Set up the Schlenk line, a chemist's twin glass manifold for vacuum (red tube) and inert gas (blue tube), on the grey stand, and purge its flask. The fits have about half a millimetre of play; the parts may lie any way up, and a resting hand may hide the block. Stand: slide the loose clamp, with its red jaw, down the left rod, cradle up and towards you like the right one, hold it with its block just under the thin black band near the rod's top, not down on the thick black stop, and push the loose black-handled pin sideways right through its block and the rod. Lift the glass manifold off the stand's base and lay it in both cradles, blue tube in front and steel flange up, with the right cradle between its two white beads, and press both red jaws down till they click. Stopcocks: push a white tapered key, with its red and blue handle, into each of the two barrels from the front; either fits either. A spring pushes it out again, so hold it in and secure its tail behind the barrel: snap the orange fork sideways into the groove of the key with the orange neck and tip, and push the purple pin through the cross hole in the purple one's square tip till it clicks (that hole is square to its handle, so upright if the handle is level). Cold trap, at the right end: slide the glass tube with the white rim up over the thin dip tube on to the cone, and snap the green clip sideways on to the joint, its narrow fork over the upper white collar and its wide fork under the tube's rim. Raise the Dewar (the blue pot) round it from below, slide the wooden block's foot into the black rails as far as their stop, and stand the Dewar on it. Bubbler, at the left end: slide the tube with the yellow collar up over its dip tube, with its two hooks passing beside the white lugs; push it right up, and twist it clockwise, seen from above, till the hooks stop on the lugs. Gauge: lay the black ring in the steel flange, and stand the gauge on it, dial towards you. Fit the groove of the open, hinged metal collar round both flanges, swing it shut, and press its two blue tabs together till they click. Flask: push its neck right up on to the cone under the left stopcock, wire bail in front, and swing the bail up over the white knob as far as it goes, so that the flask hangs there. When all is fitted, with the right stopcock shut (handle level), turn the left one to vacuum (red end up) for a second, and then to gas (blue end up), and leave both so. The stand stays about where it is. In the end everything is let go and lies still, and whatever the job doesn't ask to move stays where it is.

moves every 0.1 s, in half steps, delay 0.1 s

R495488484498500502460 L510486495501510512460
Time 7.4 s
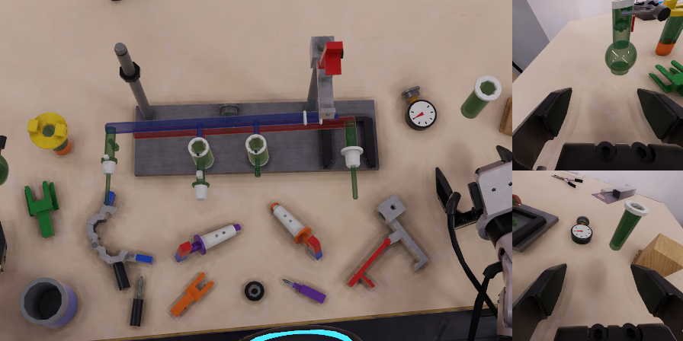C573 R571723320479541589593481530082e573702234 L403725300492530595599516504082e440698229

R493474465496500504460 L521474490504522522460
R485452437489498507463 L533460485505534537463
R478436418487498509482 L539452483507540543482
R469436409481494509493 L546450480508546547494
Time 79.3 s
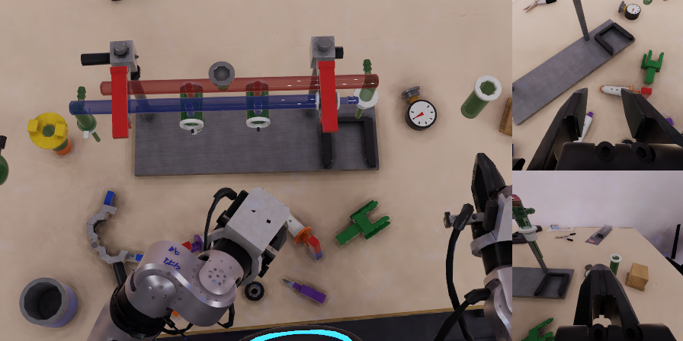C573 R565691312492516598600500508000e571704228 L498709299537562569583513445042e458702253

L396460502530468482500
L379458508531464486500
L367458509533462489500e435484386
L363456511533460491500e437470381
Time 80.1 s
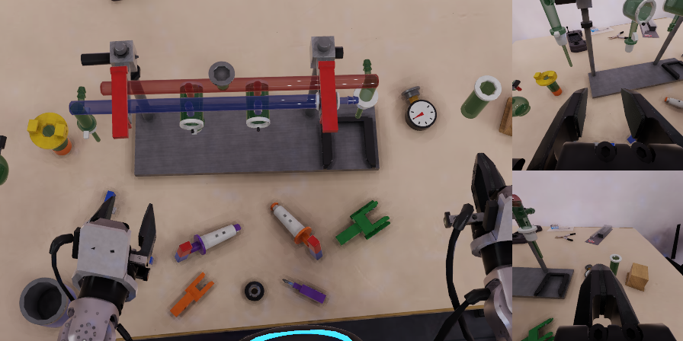C573 R565691312492516598600500508000e571704228 L461698300513532594599506485042e442699222

L385468505525468492500
L408478501518474495500e500492476
L436488499510482497500e495490482
L452494498506488496500
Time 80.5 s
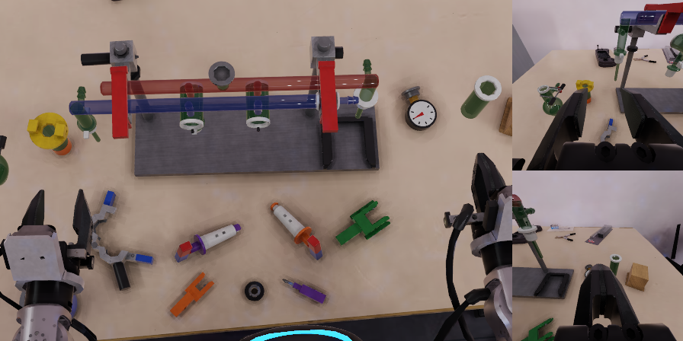C573 R565691312492516598600500508000e571704228 L443692301496517599600501504042e443699216

L472500498502494498500
L484506497
L494508496
L496508496
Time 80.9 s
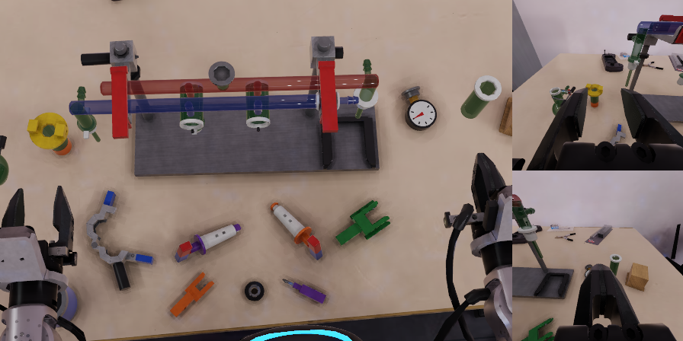C573 R565691312492516598600500508000e571704228 L439691301493513599600500507042e443699215

L496508496
L498506498
L498504498
L498504498
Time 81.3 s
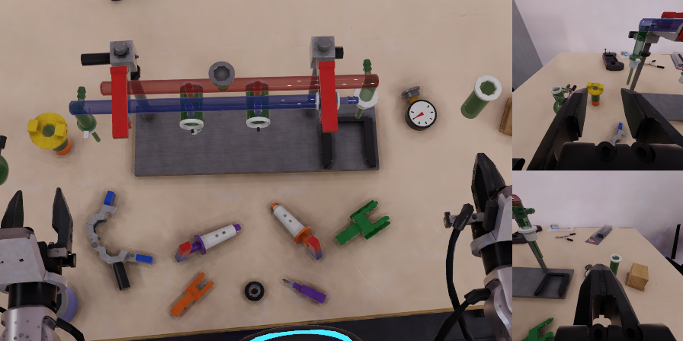C573 R565691312492516598600500508000e571704228 L438691301492514599600500508042e443698215

hold
R476520502493490493530
R452540504485480489530
R431552505480464480520
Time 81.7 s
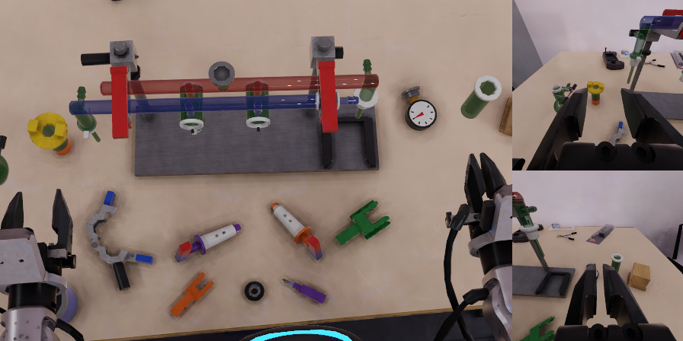C573 R561694312488519597599498513026e572702229 L438692301492515599600500508042e443698214

R425554504476454476500
R432542503476444472500
R440534501476440472500
R458526503478440472500
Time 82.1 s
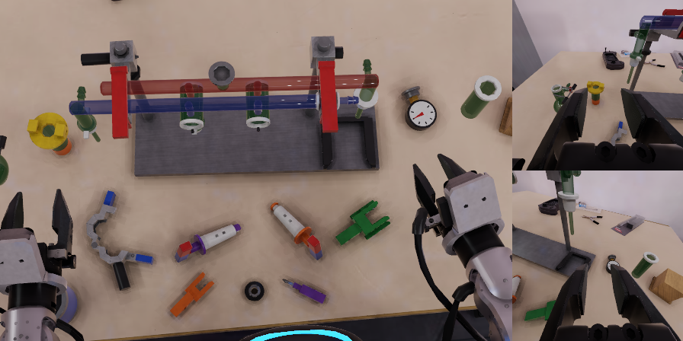C573 R550700312465534587590488541029e577698233 L438692301492515599600500508042e443698214

R468516503480440472500
R478510504480440470500
R484508503482440470500
R490508501482442472500
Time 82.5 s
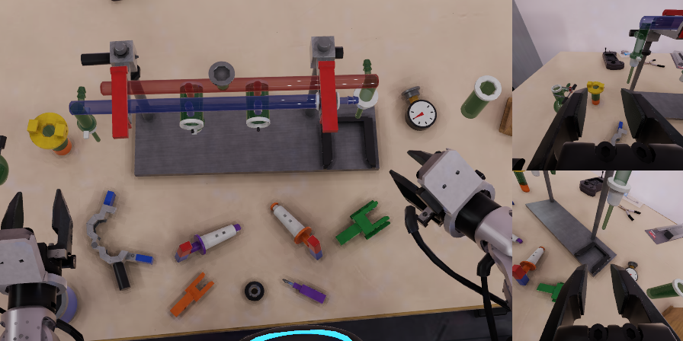C573 R543702312440553560560480577029e584686244 L438692301492515599600500508042e443698214

R496508498484444475500
R496508494484444473500
R495512490484442469500
R491516481485440467500
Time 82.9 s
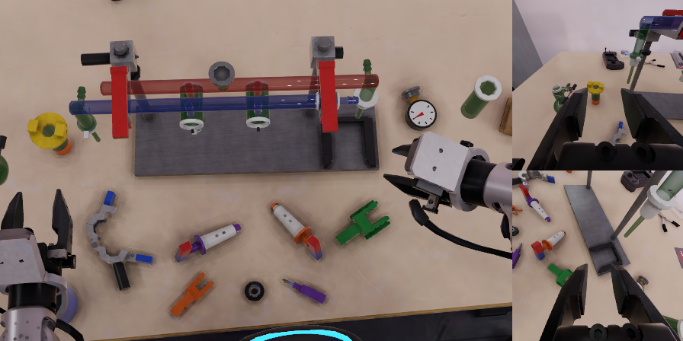C573 R540702311432565534529481594029e583679252 L438692301492515599600500508042e443698214

R490522475485440465500
R487530467487442467500
R485532465488444469500
R483546459490444469500
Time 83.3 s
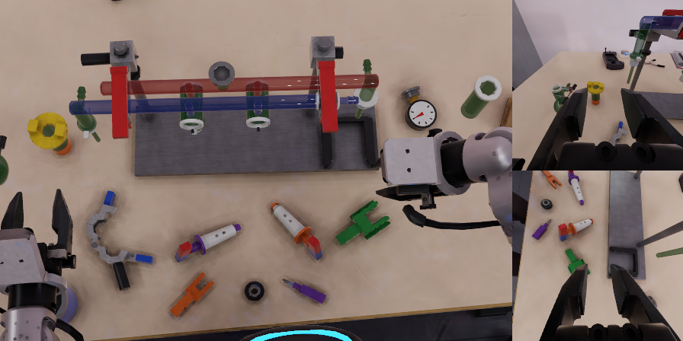C573 R536707305441580499484489598029e579676262 L438692301492515599600500508042e443698214

R479554456495440467500e478490530
R489554465496448472500e482488525
R496548474498458478500
R501538486499474488500
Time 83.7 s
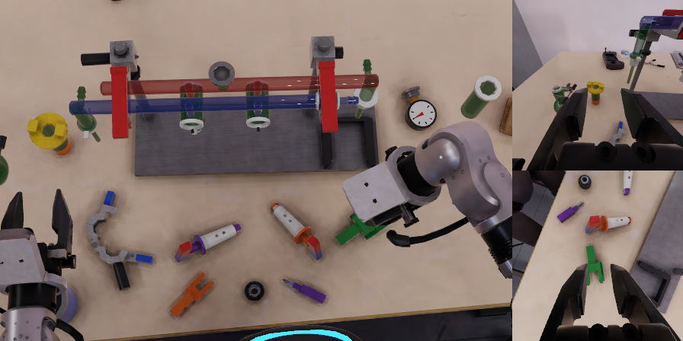C573 R534715298457588481454497589029e575675266 L438692301492515599600500508042e443698214

R502524494503480490500
R504508504502490494500e495488508
R502500506e498484506
R499494508
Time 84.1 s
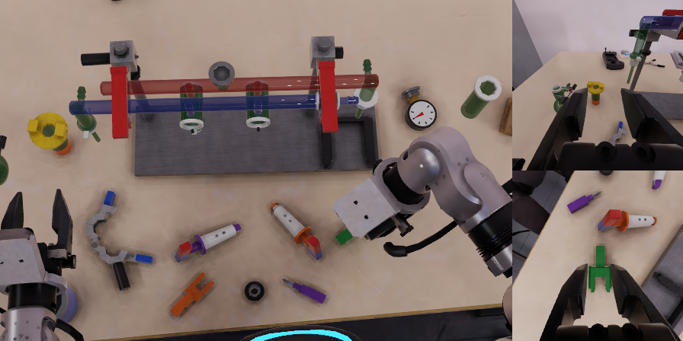C573 R534721296466590475443502582029e574676268 L438692301492515599600500508042e443698214

R497492508
R497490510
R497488512504502504500
R497490508
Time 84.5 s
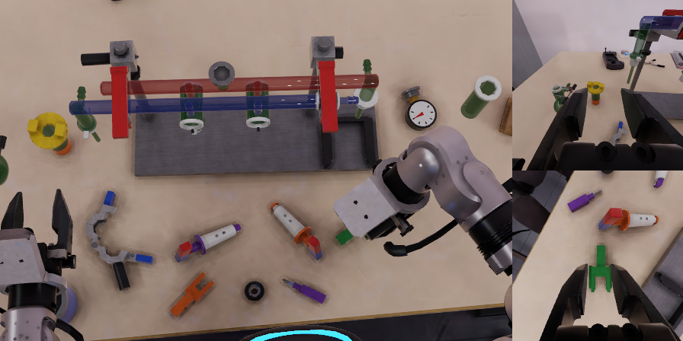C573 R534721296465590474444502583029e574675268 L438692301492515599600500508042e443698214

R500492506
R500496504
hold
hold
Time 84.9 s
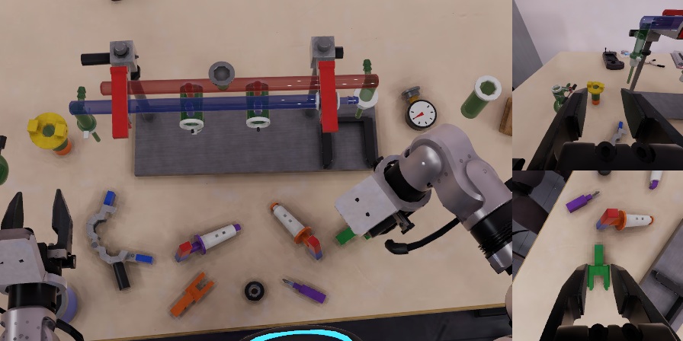C573 R534720296464590475444500583029e574675268 L438692301492515599600500508042e443698214

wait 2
R492516497500500502500
R489528493500498504500
R489536491500498504500
R497528492
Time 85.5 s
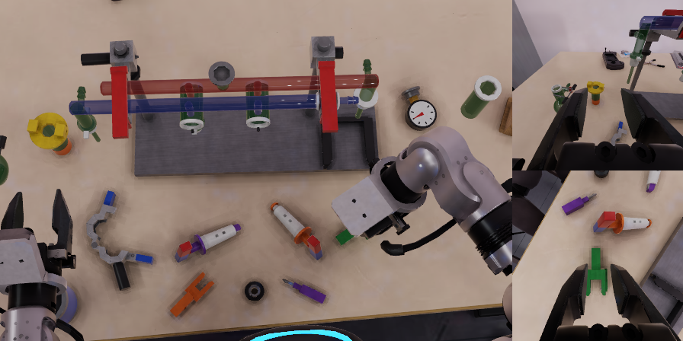C573 R532722296461589476444498583029e573676268 L438692301492515599600500508042e443698214

R498526494e498494504
R498526494e498492504
R499526490
R499524490
